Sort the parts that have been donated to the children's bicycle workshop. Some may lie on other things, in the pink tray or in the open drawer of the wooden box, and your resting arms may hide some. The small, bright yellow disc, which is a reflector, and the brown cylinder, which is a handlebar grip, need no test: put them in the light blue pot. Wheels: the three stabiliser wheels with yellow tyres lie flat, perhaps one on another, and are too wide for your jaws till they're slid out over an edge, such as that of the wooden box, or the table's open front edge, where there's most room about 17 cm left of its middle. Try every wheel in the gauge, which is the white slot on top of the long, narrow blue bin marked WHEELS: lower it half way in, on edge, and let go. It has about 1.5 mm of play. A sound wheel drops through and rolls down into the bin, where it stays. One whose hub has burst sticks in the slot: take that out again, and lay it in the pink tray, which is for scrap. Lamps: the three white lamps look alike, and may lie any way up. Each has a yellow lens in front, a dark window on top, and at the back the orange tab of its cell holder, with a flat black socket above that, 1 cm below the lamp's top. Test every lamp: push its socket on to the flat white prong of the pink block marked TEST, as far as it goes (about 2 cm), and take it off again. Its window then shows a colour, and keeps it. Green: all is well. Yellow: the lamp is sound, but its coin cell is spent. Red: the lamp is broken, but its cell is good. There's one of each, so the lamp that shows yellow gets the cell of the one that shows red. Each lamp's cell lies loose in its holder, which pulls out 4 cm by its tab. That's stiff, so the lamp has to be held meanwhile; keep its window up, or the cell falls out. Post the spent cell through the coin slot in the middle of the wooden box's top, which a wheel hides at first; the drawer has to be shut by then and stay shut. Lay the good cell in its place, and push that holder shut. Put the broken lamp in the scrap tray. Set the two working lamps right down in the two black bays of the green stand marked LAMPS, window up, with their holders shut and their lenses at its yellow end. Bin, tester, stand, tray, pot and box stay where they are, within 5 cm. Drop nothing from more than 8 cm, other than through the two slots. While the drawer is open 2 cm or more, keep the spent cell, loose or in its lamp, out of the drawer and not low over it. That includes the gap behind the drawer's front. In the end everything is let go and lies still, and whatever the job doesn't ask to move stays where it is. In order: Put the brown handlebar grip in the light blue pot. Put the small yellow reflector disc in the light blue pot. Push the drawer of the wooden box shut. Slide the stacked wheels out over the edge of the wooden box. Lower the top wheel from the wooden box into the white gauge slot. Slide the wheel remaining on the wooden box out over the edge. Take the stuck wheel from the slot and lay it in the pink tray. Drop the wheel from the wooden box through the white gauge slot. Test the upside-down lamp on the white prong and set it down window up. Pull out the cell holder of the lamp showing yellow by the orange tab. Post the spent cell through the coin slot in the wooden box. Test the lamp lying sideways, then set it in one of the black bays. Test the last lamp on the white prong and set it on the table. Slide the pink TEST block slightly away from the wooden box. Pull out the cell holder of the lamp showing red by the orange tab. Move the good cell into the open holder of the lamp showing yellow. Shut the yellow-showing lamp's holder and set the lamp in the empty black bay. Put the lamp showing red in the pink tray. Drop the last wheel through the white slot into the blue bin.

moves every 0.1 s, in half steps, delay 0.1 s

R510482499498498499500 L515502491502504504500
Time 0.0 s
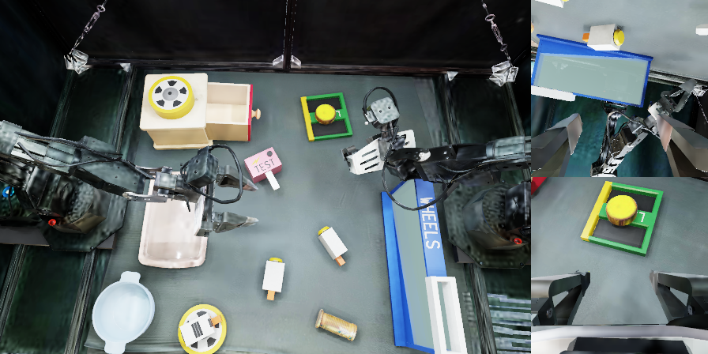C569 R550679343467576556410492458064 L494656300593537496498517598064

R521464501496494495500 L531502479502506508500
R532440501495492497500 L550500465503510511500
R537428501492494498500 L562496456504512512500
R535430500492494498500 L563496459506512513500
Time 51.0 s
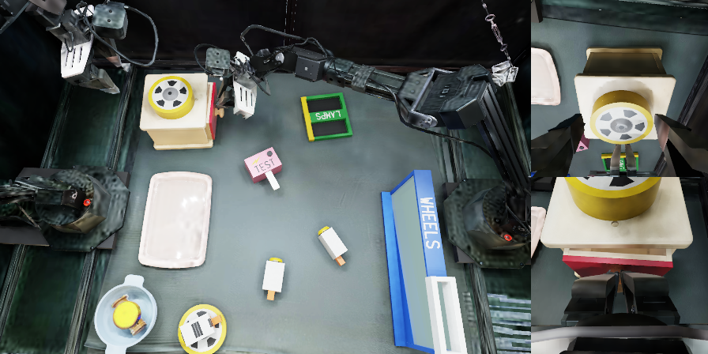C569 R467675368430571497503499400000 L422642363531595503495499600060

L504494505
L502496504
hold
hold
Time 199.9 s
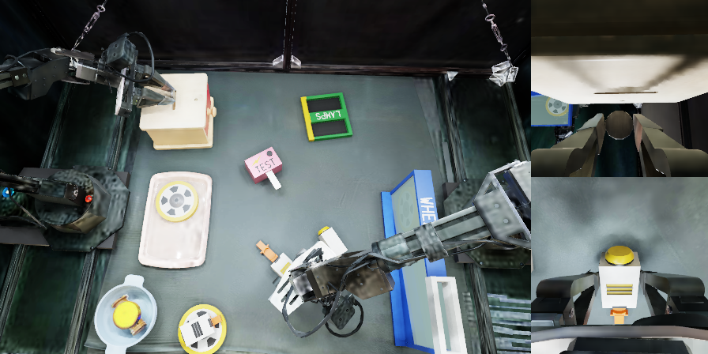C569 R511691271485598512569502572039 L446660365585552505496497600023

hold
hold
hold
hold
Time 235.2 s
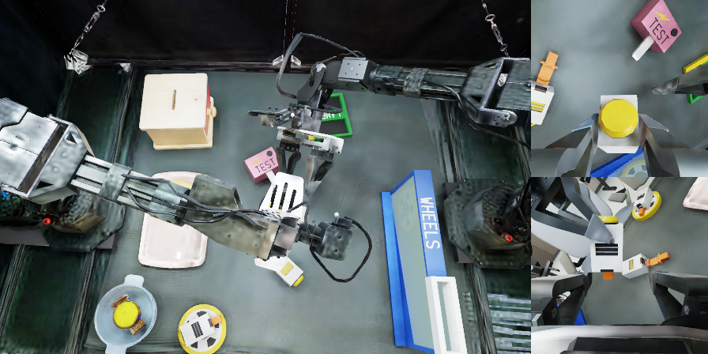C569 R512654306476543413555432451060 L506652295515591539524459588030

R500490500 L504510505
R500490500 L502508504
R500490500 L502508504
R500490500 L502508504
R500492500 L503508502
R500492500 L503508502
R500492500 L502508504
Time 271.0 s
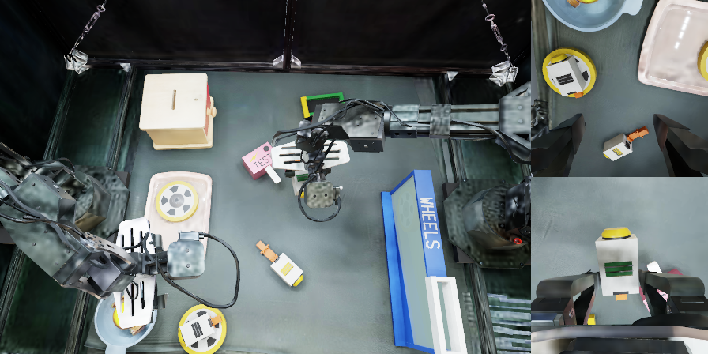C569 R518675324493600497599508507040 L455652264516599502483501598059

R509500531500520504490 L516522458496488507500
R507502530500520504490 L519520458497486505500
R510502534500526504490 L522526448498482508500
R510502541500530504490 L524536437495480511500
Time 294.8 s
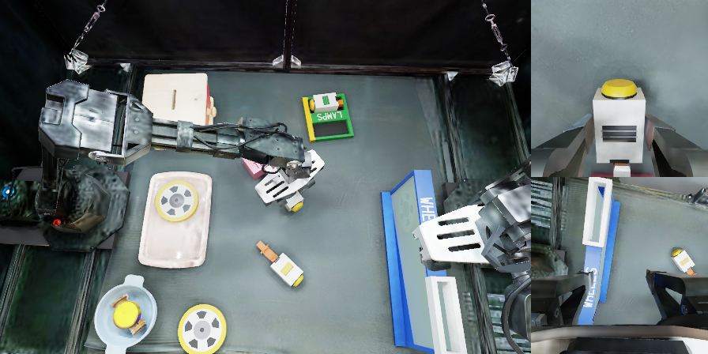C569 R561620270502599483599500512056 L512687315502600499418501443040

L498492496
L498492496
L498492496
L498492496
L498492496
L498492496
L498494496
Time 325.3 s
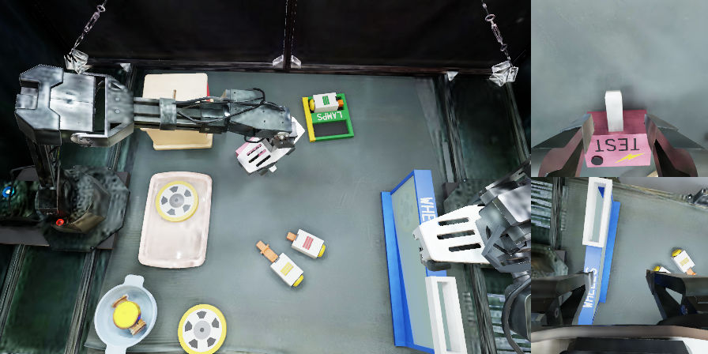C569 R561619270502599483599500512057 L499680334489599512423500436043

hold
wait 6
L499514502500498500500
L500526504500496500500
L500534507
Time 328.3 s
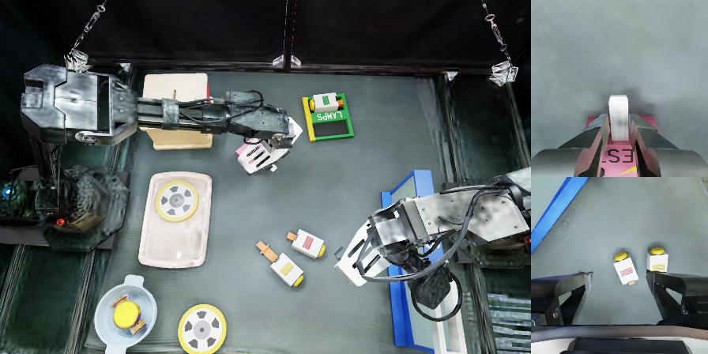C569 R536654278491600500573506568057 L499685336491599513425502434016

R467558527510476504500 L497520498
R463562526510472506500 L497520498
R468556525511478505500 L497520498
R468558525510478504500 L499520490500502504490
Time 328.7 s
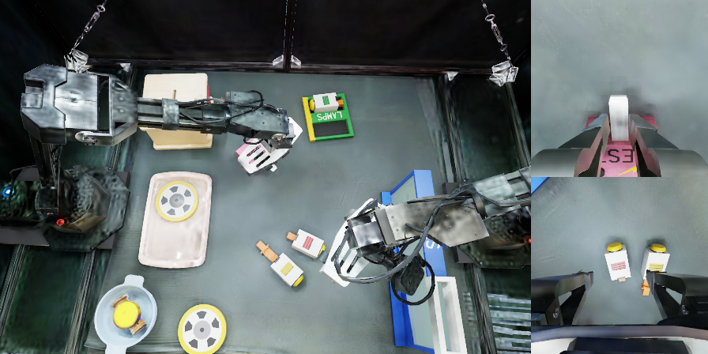C569 R530663281487599503560505580057 L499685336491599513425502434016

R470560526510476504500 L502520482500506504490
R474554524509480505500 L504520479500508504490
R485548521505488503500 L504520474500510504490
R493542515504494500500 L507520469498514503490
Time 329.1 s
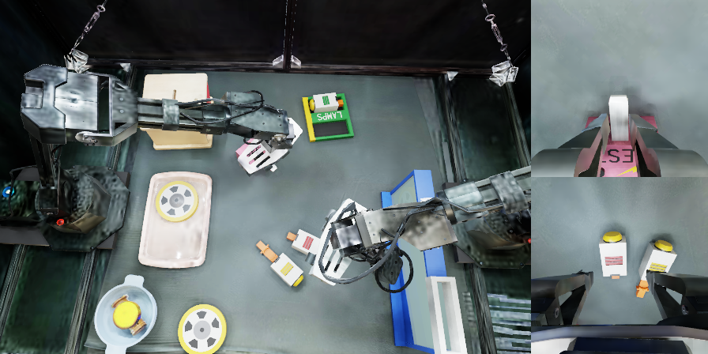C569 R524673283483598506549503587057 L499685335491599513424502435016

R498538515 L506520466498514503490
R502528513 L508520467498512503490
R504524512 L511520460498514503490
R504520512 L511518455498514503490
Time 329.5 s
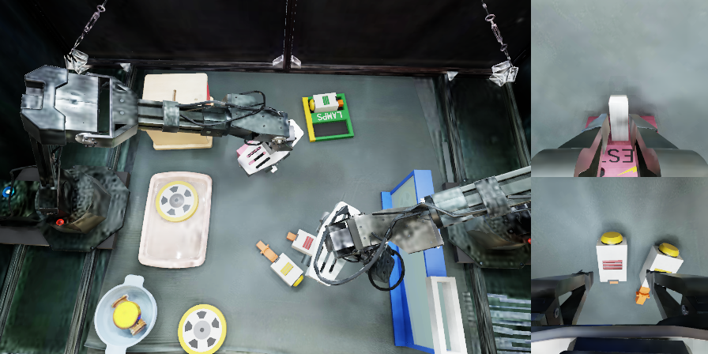C569 R523678284482598506547503588057 L499685335491598515422502438016

R504518512 L513518452496516502490
R504514512 L513518452496514502490
R504510512 L512518449496514502490
R504506512 L513518447496514502490
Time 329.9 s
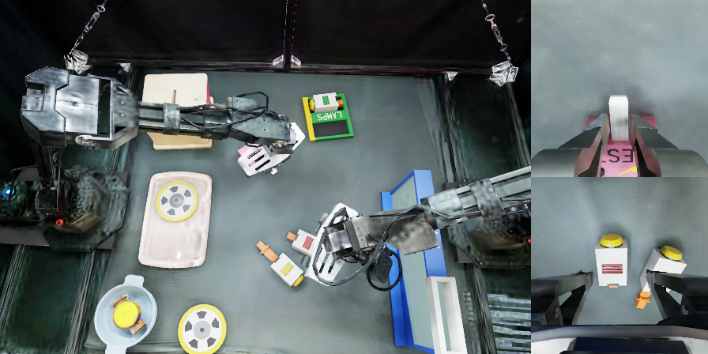C569 R522681284482598506546503589057 L500685334491598516419502441016

R507504511 L516518444495514501490
R504504512 L513518447495512501490
R504502512 L512518453495510501490
R504502512 L510518457496508502490
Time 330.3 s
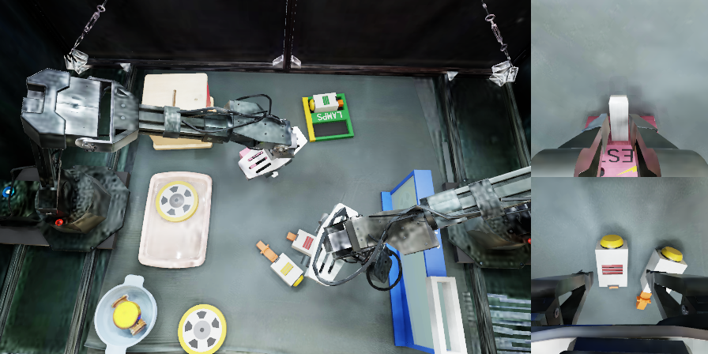C569 R523681284482598506546503589057 L500685332491598516417502444016

R504502512 L510518457496508502490
R504502512 L509518459496508502490
R504502512 L510518457496508500490
R504502509 L509518459495506501490
R502500504 L509518459495506501490
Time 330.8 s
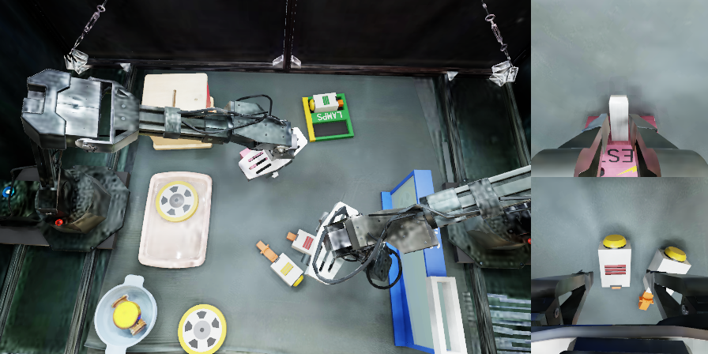C569 R523681285483598507547502588057 L500685332491598516417502444016

L509518459496506500490
L509518459496506500490
R502516501 L509516459495506501490
R499532502 L509512459495506501490
R499542502 L509508459495506501490
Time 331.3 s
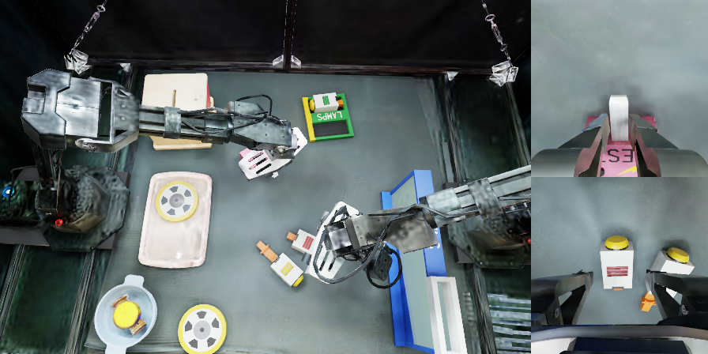C569 R523683285483598507547502588057 L500685332491598516417502444016

R499544502 L509506459495506501490
R499538502 L511506460496506500490
R499532502 L510506461497506501490
R499520502 L510506464497506501529
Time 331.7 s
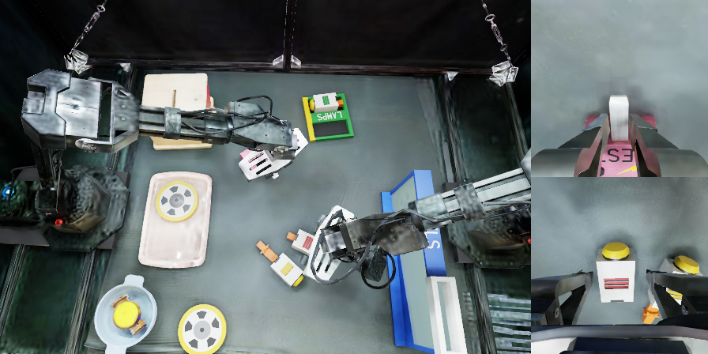C569 R523689285483598507547502588057 L500685331491598516417501445016

R501510503 L510506464497506501529
R502504501 L510506469497506501522
R502504501 L507506485497502501505
L506506494
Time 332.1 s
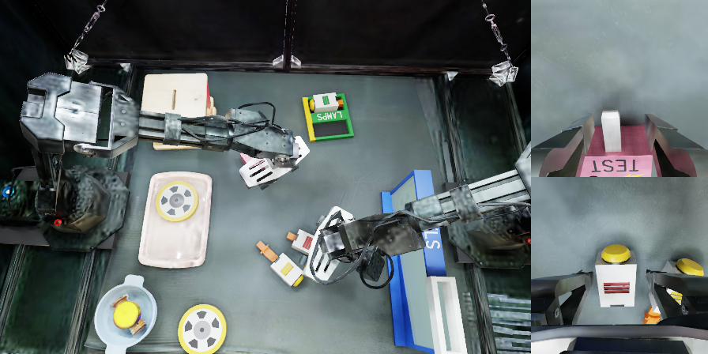C569 R523691285483598507547502588057 L501685327491599515415501447043

L506506494
L505506496
L505506496
L505506496
L506506494
L505506496
L506486494
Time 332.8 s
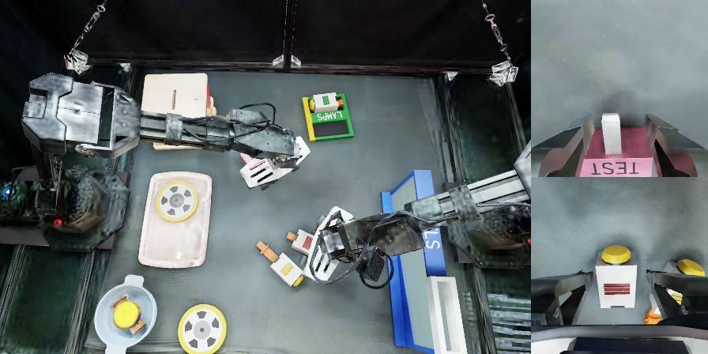C569 R523691285483598507547502588057 L501686326491599514415500447043

L507464488
L510448476496496495500
L516436463493494489500
L519448450486486480500
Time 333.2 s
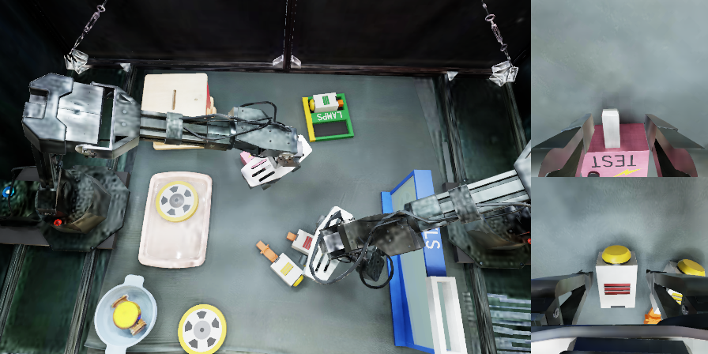C569 R523691285483598507547502588057 L502682325490599512416499445043

L521462443482480472500
L519482442478476470500
L514492443477476472500
L512496442477476472500
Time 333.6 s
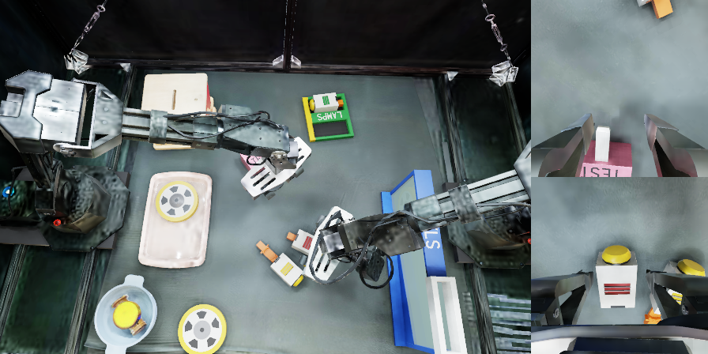C569 R523691285483598507547502588057 L505678316503600501424503435043

L514496443476476471500
L513496440476476471500
L512496442476476471500
L512498442477476472500
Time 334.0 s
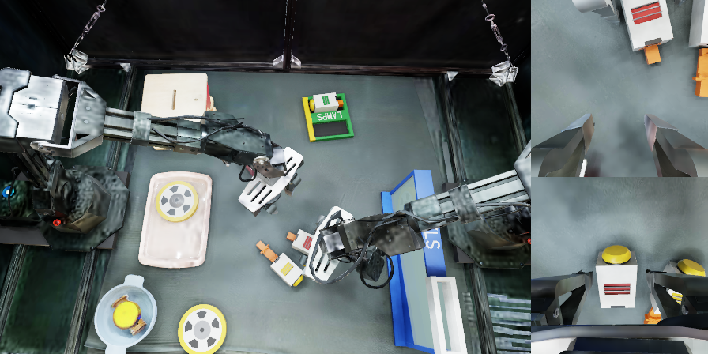C569 R523691285483598507547502588057 L507680307519598489435505424043

L512496442477474472500
L513500440475474473500
L513502445476476474500
L509500463484482481500
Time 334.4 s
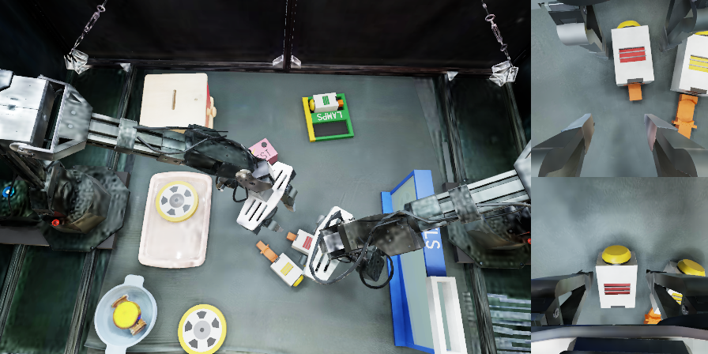C569 R523691285483598507547502588057 L509681298537591481448503415043

L506506475491490488500
L506510483495494492500
L507514485496496495500
L504520486
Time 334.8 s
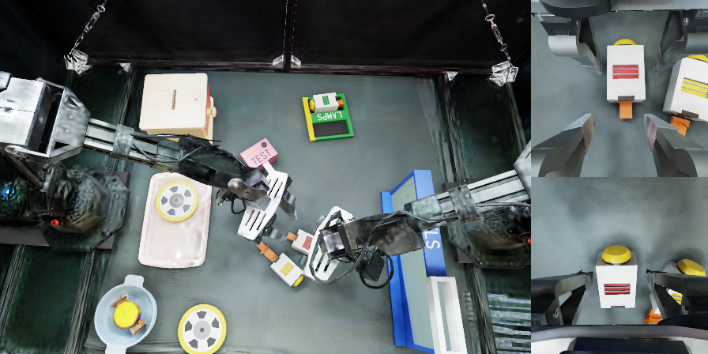C569 R523691285483598507547502588057 L511682294545587479454502411043

L498526487497498501500
L497522489
L496522491
L497524493
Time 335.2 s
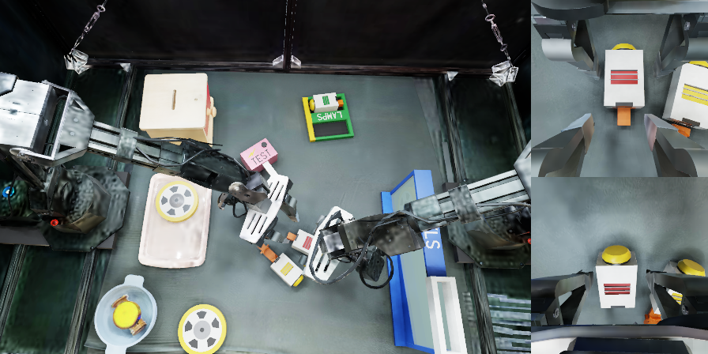C569 R523691285483598507547502588057 L512684293547586478455501411043

L498526492
L498524492
L497518493
L495514492
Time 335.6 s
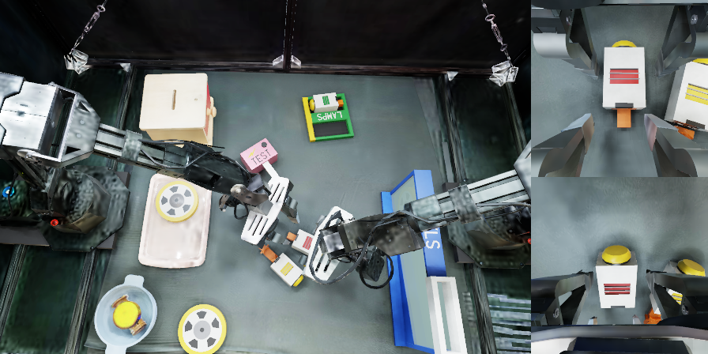C569 R523691285483598507547502588057 L512686293546586478455501411043

L495510492
L494510494
L494512494
L494512494
L494512494
L494512494
L494512494
L496508495
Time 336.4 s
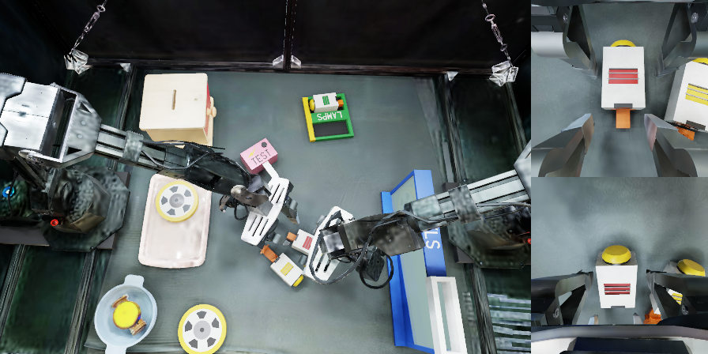C569 R523691285483598507547502588057 L512687293546586478455501411043

L497506498
L498504499
hold
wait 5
R500500500500498500460 L500508500
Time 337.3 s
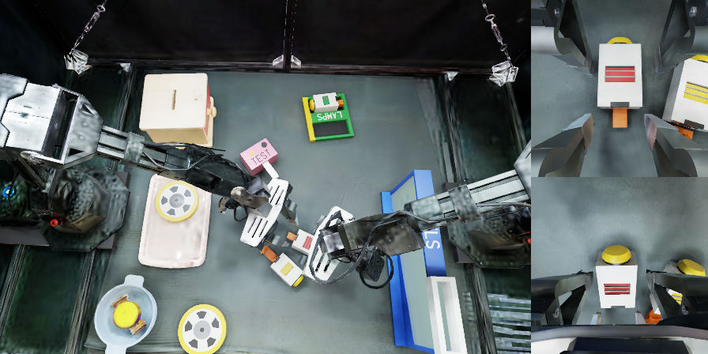C569 R523691285483598507547502588057 L512688292546586478455501411043

R501500498500500500460 L503514499
R501502498500500500460 L503516499
R500502500500500500462 L504512498
R500500500500500500462 L504510498
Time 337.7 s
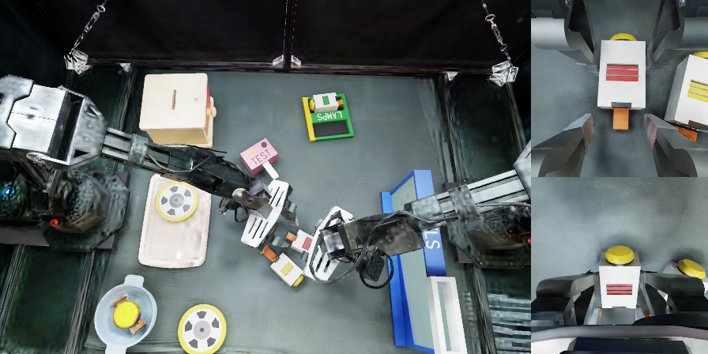C569 R523691285483598507547502588039 L512690292545586478455501411043

R501500498500498500462 L505512499
L505512499
L505508499
L505500499
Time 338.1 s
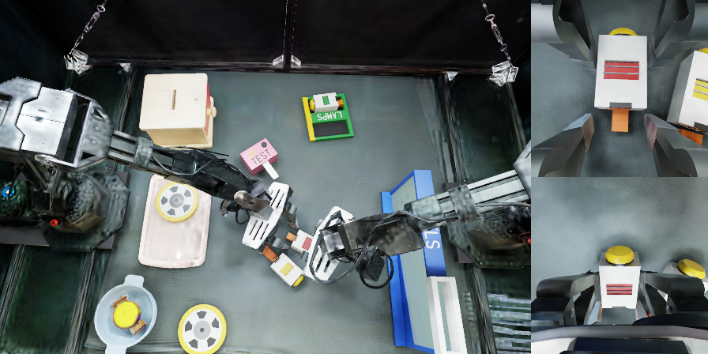C569 R523691285483598507547502588039 L512693292545586478455500411043

L504496500
L504496500
L504496500
L504496500
L504496500
L504496500
L504496500
L504496500
L504496500
L504496500
L504496500
L504496500
L504498500
L504498500
L503498499
L504496500
L503496499
L503496499
L503496499
L503496499
L503496499
L503496499
L503496499
L503496502
L502496501
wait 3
L502498501498500499460
L502500501500500500460
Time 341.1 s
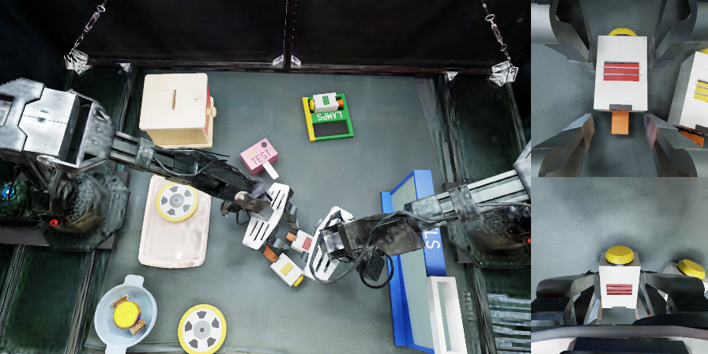C569 R523691285483598507547502588039 L513693292545586478455500411036

L500498500500500500471
L500498500500500500487
L501500503500500500487
L501500503500500500487
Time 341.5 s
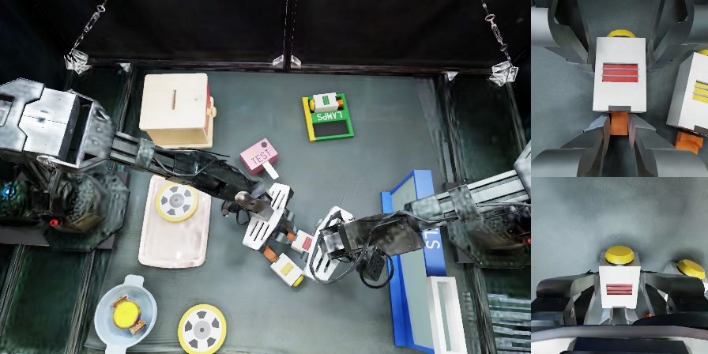C569 R523691285483598507546502589039 L513693291545586477455501411014

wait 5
L486498508
L473500514
L474500512
L473498517
L472498516
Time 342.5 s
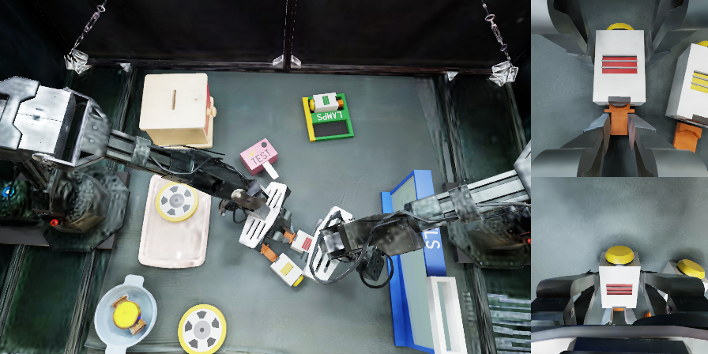C569 R523691285483598507546502589039 L511693292546586477454501411014

L471498517
L473498514
L477498511
L479498511
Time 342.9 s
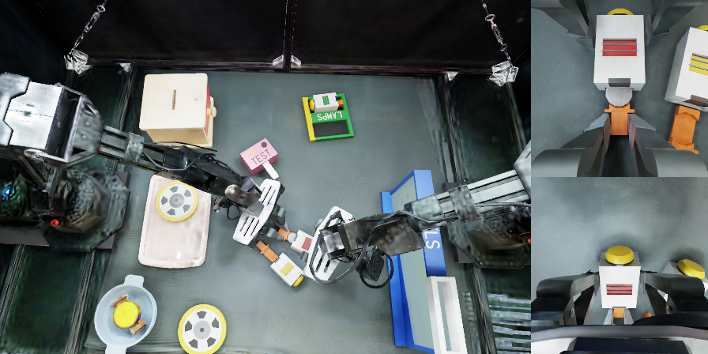C569 R523691285483598507546502589039 L508693294546586477454501411014

L478496513
L477498511
L480498509499496502490
L487498506
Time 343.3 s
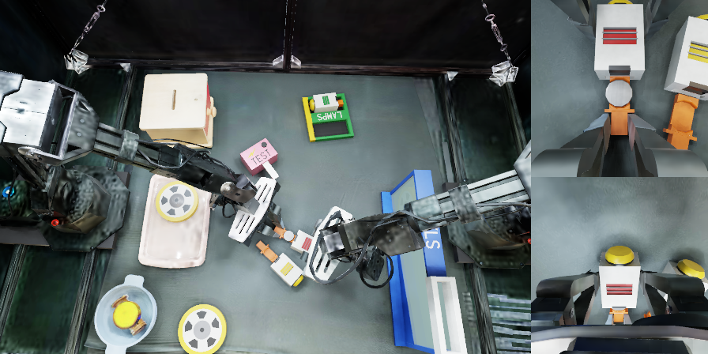C569 R523691285483598507546502589039 L505693295546586477454501411014

L488498504
L490498505
L490498505
L491498504
L491498504
L491498504
L491498504
L491498504
L493498503
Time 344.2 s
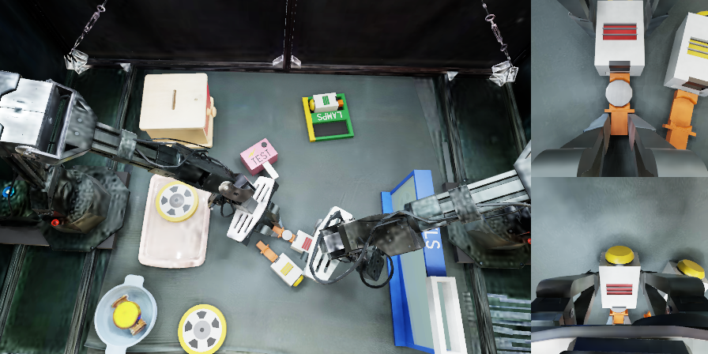C569 R523691285483598507546502589039 L504693295546586478454501411014

L496498502
hold
hold
L497500501500498500527
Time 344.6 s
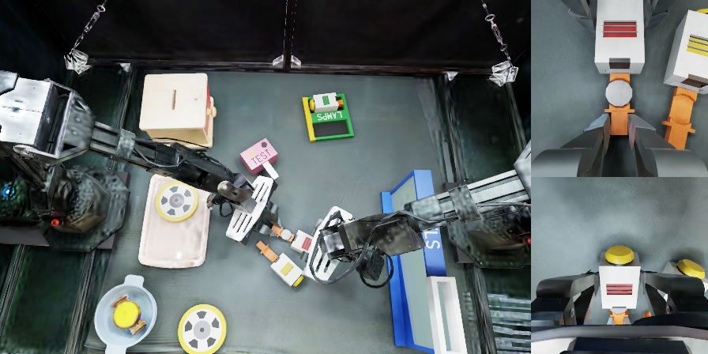C569 R522691285482598507546502589039 L504693296546586478454501411014

L497500501500498500527
L509494496500500500531
L522488490501502498515
L529488487501504498510
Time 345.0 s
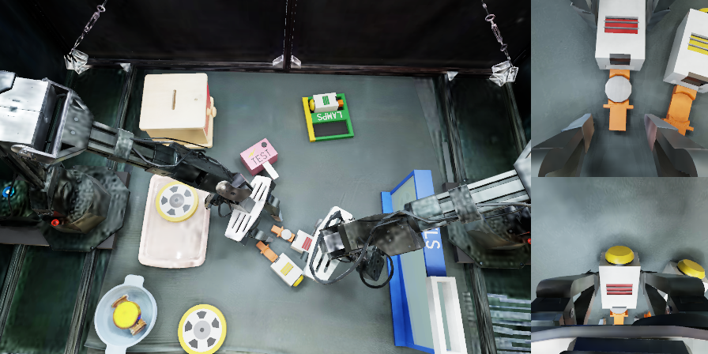C569 R523691285483598507546502589039 L504692296545586478457500410046

L528494484501504498505
L524504484
L518512483
L517516484
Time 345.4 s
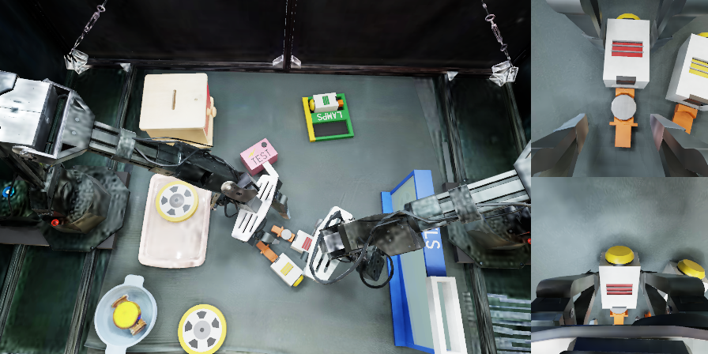C569 R523691285483598507546502589039 L507690295547586478458500409053

L517518484
L517520484
L511518486
L509514489
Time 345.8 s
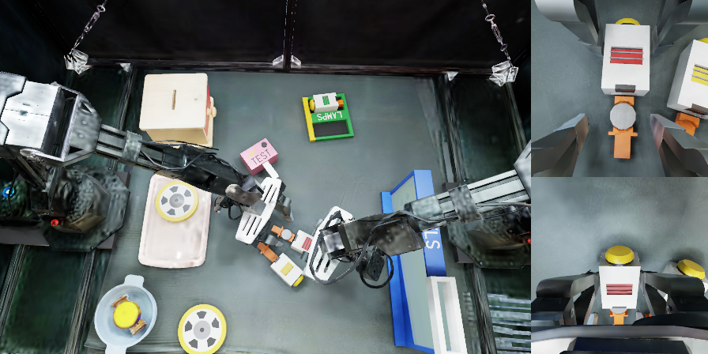C569 R523691285483598507546502589039 L509691294546586478457500410053

L505512491
L505512491
L505512491
L505512491
L505512491
L505512491
L505512491
L504508493
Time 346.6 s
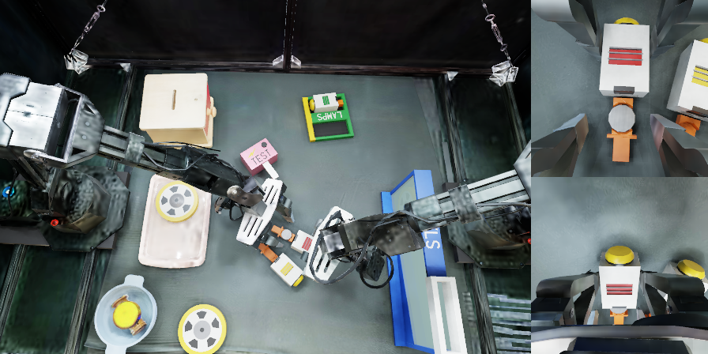C569 R523691285483598507546502589039 L509692294546586478457500410053

L503504495
hold
hold
hold
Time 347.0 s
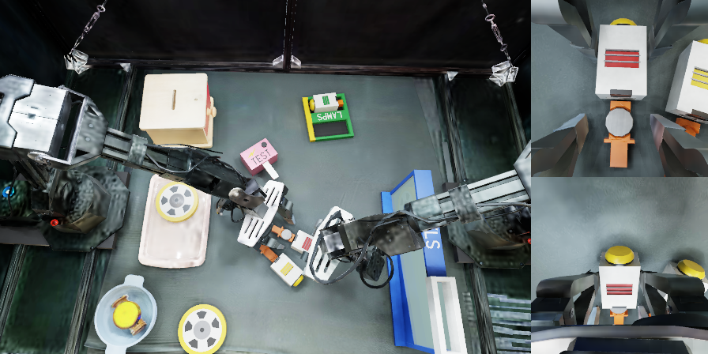C569 R523691285483598507546502589039 L510692293546586478456500410053

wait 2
L500500500500500500460
L499502502500500500460
L500500500500500500460
L499500502500500500477
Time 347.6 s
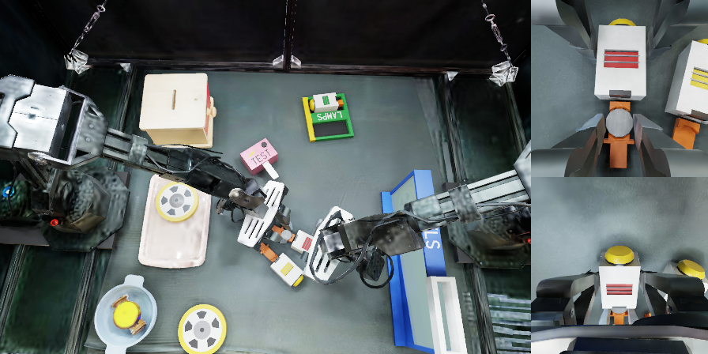C569 R523691285483598507546502589039 L510692293546586478456500410023

L500500500500500500478
L499500502500500500478
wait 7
L499488502
L497474501
L486452501502504501490
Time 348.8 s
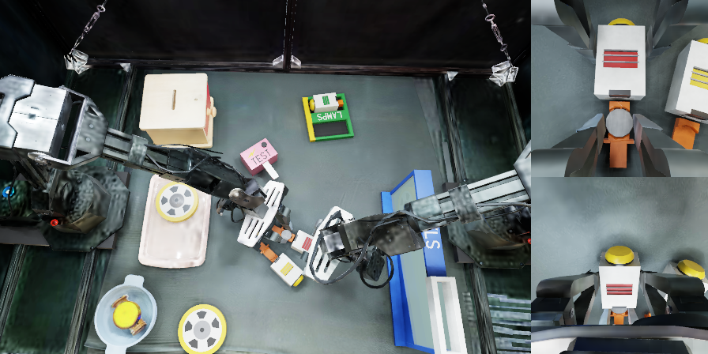C569 R523691285483598507546502589039 L510692293545586478456500410023

L470434503503508502490
L461446488507518507490
L456470473512528515490
R502500501500500500518 L457488462515534518490
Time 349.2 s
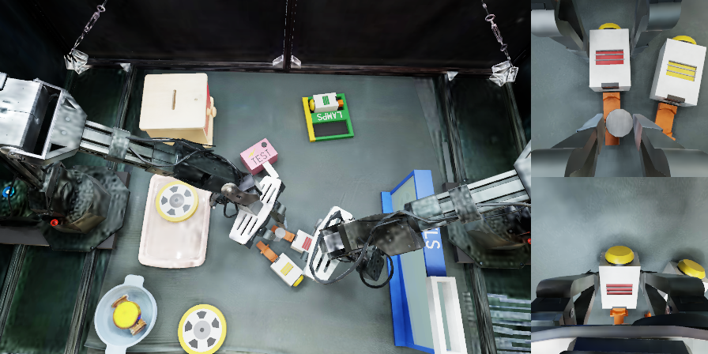C569 R523691286483598507546502589039 L505685292540589477449501414023

R502500501500502500518 L464488455515536518490
R498500499500500500515 L476486467511526513490
R494498499 L483488478509518508490
R495476497 L495490490505510503490
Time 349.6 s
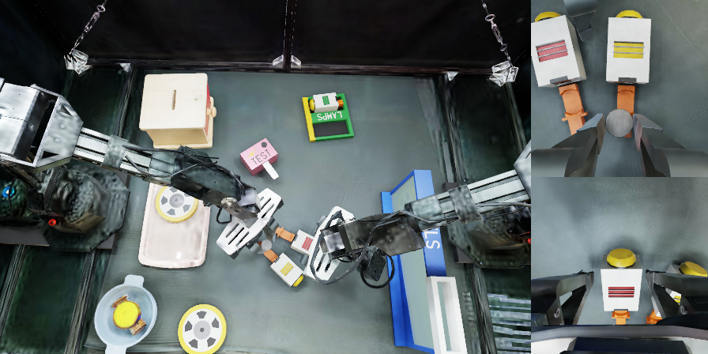C569 R523692286484598507547501588055 L498685285525594478433500426023

R497454498 L500490496
R485434486500506504500 L504490500
R469422474499510509500 L504492500
R452442456499518509500 L505492499
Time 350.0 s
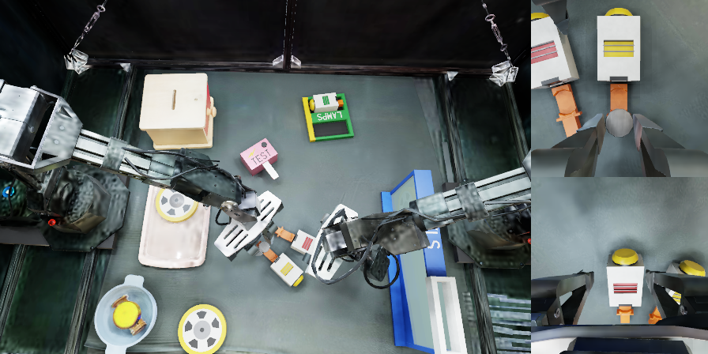C569 R525687286487599509550499587055 L497685285522595478431500428023

R445462448499520509500 L505492499
R449482453500518507500 L504492500
R456490461500514504500 L504492500
R459490468500512504500 L504492500
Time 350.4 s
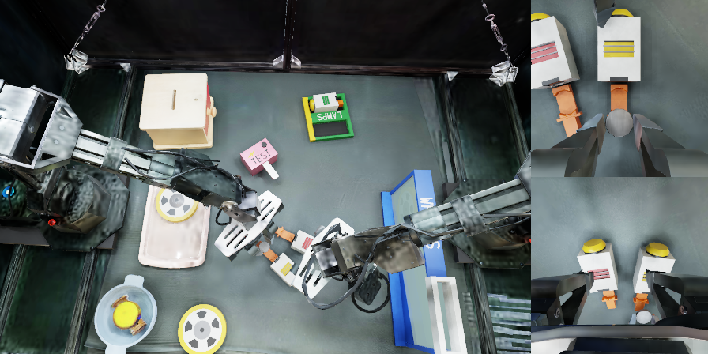C569 R519682278486599510561500579055 L497685285523595478431500428023

R464490471500510504500 L504492500
R467490473500508504500 L504492500
R471490475500506507500 L504492500
R475490483500504507500 L504492500
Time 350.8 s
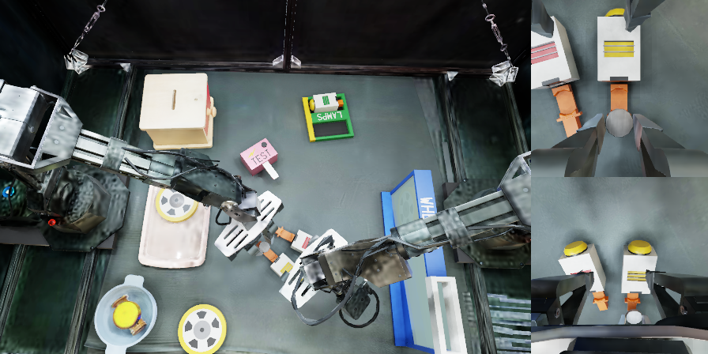C569 R515683275488599511567500574055 L497685285522595478431500428023

R475486483499504506500 L503494499
R473486483500504504500 L503494499
R474488482500504504500 L503494499
R475488480499504506500 L503496499
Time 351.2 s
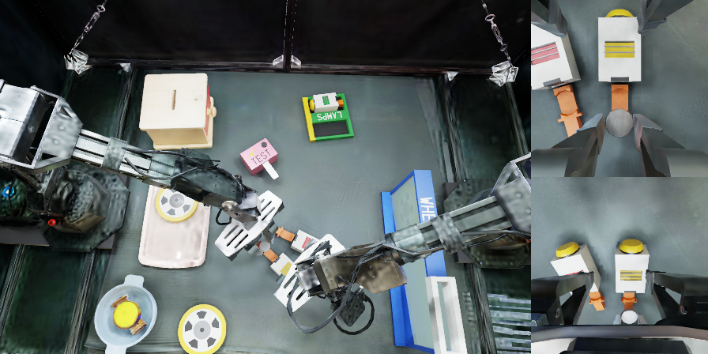C569 R514683273488599512570499572055 L498685285523595479431500428023

R477488484499502506500 L503494499
R481486489499500506500 L503494499
R482486491499498506500 L503496499
R484486492499498506500 L503496499
